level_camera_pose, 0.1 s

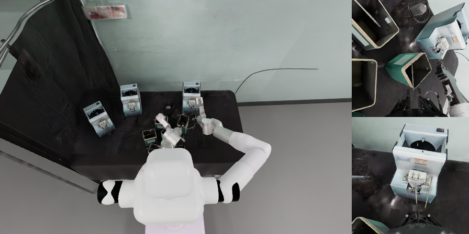R 147 1209 711, -18 61 77, 97 -1 24, 2. L 55 1163 568, 24 76 61, 58 -61 54, 13. Camera 1319, 1 88 48, 100 -1 0
R537802428482561577597499524002 L514791392524576561558439554013

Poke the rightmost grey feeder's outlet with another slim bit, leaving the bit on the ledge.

R541802426485559579598499520000 L514791392524576560558439554014
